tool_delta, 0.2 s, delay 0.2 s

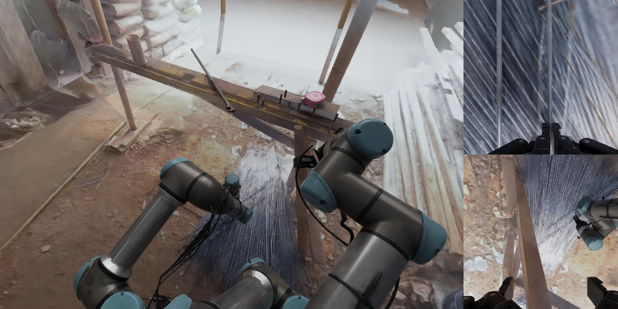R 267 554 461, 1 87 50, -100 1 0, 87. L 34 1264 706, 5 100 4, -63 0 78, 6. Camera 1284, 1 74 67, 100 -2 0

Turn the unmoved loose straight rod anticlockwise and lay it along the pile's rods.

R500500500500500500501 L498484488499500493494
